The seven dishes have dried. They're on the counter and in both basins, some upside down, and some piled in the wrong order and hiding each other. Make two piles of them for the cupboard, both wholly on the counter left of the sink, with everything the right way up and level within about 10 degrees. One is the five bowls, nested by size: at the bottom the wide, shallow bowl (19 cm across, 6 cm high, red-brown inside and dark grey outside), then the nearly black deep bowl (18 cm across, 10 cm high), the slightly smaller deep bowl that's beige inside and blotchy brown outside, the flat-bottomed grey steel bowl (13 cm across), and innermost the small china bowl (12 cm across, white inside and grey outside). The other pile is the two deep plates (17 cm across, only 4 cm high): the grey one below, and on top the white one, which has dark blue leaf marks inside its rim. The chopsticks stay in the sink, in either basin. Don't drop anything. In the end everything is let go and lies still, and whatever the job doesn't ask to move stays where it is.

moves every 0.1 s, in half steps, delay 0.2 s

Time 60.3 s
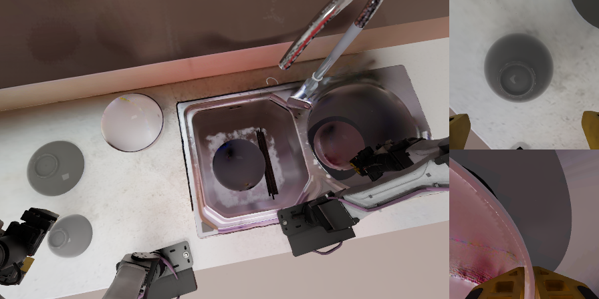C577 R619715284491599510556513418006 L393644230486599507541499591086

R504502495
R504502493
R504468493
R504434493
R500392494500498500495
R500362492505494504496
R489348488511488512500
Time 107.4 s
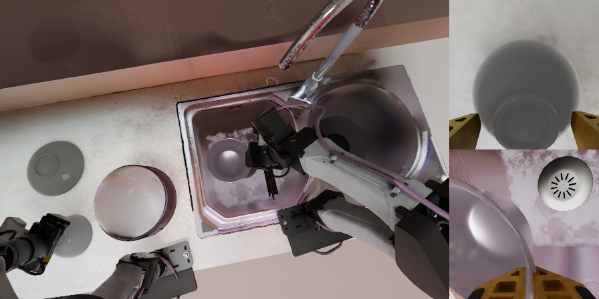C577 R518673280463593501593537494003 L390663229486599507540499592070

R478420491
R466402494
R471416499505504506497
R474418496505504506497
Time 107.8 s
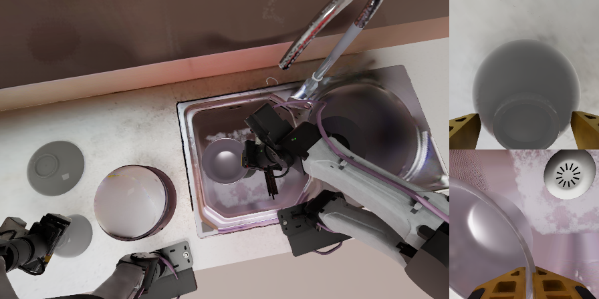C577 R516663278465594498593535492003 L390663229486599507540499592070

R476420490
R466404489503504503497
R470418497505504506497
R470420495503506505497
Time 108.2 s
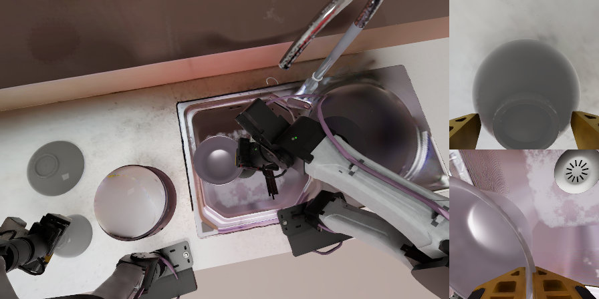C577 R510651277464593499593536493003 L390663229486599507540499592070

R472424489499506502497
R462410486
R469424492503504505497
R469428490503506505497
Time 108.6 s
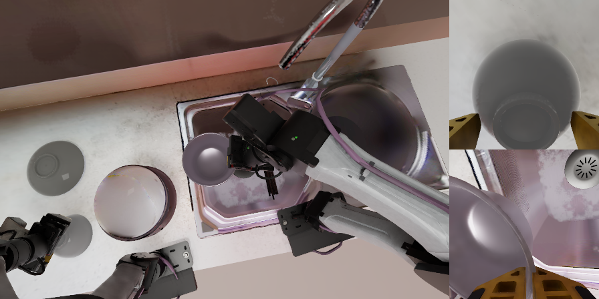C577 R505640275464593500593536493003 L390663229486599507540499592070

R469430486501506503497
R455416482
R464428489502504507497
R462436486503506505497
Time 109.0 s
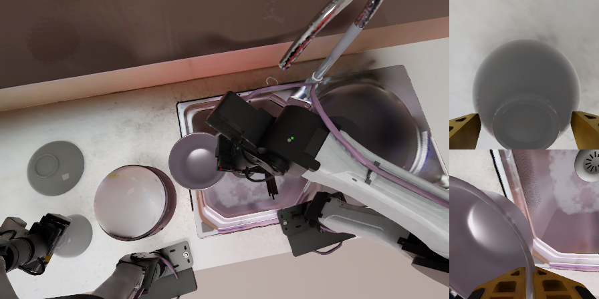C577 R499631272464593499593536493003 L390663229486599507540499592070

R458442481501506503497
R439434473
R453444483503504505497
R453454481503506505497
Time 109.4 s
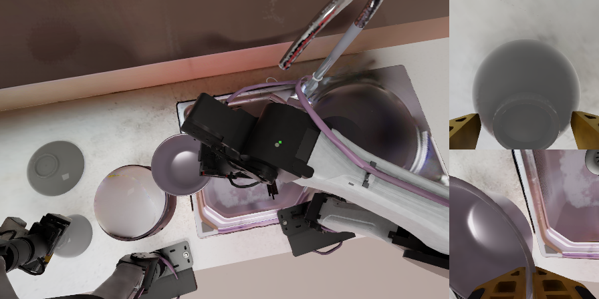C577 R493624269464593499593536493003 L390663229486599507540499592070

R450462478504506501497
R430462468
R444464478503504505497
R448474480503506503497
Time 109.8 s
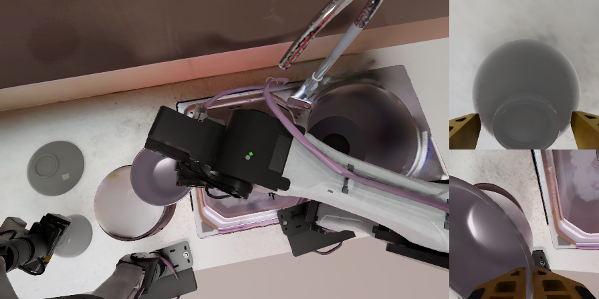C577 R482619263465594499594535494003 L390663229486599507540499592070

R446478477504506501497
R434480469506504502497
R445482475503504503497
R457488482504506501497
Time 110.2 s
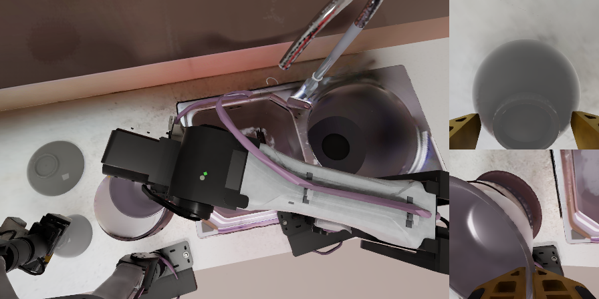C577 R473618258467594499594533495003 L390663229486599507540499592070

R468490490504508501497
R468492490506506502497
R470494489503504503497
R475490494505504504497
